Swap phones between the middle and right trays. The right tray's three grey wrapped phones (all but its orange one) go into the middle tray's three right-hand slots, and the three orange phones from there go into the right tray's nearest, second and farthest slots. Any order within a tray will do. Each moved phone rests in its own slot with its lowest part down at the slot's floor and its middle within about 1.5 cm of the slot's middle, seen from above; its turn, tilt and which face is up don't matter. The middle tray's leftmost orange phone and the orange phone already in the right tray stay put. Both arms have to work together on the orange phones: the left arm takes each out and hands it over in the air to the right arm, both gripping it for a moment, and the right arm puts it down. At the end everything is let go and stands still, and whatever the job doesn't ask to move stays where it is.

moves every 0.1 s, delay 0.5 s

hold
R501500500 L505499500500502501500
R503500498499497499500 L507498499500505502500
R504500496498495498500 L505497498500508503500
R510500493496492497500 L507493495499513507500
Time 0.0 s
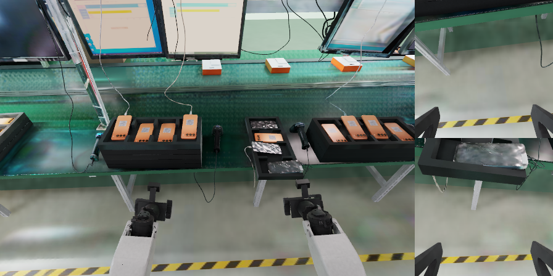C542 R588687364512561578599483498089e576656213 L446691365497565576599511495089e449656215 E500542

R514500491494490496500 L507491494499516509500
R518500487493487494500 L509488493500521511500
R520500485492486494500 L509487492500523513500
R521500483492484493500 L511485490499526514500
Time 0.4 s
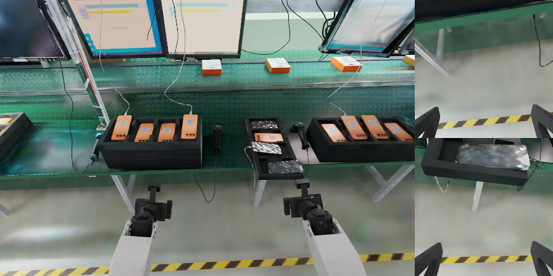C542 R587687364509561578599483502089e580655213 L447690365500565576599511490089e444656214 E500542

R523500483492484493500 L513483490499528515500e434476512
R523499482491483493500 L513480492500530515500e433471518
R523499482491482493500e560470502 L513478493500532516500e434467524
R524498482491482492500e559466504 L513478491500533517500e436464528
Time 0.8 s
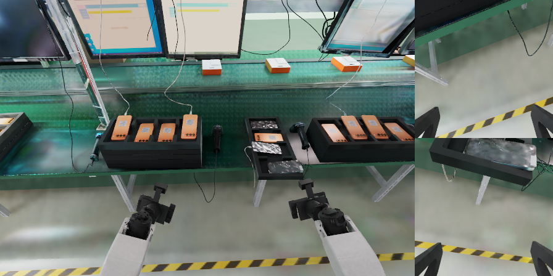C542 R591686361500567575596480518089e592653212 L452687362510566574593521469089e431653214 E500542

R525498482491481492500e557463506 L514478491500534517500e440461531
R525497483491480492500e555461508 L514478491500534517500e446460534
R526497483491480492500e551459509 L512477492500533517500e454461536
R527497483491480492500e547459510 L510476494501532517500e462463536
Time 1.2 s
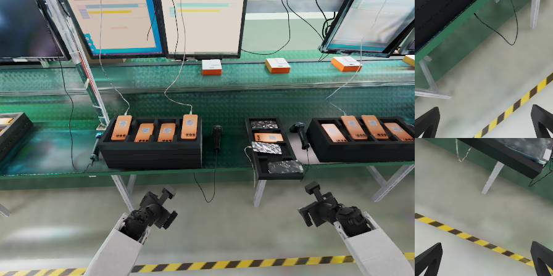C542 R597686354489575565588477542089e615644211 L458683357525570567571533439089e410645219 E500542

R528495485491481492500e542459512 L509476497502529515500
R528494486492482492500e537461513 L509477498502526513500
R527494488493482493500 L511480496501525512500
R525495488493483493500 L513481495500526512500
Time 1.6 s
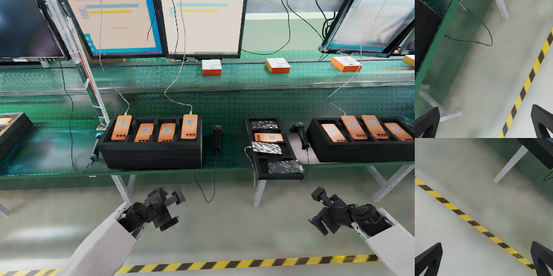C542 R602687346480584551573478564089e633632212 L466678352537577552533542415089e393634229 E500542

R524495489493484493500 L514480496500526512500
R523494489493484494500 L514479497501525512500
R522495489493484494500 L514479497502525512500
R522495489493485494500 L515481495501526512500
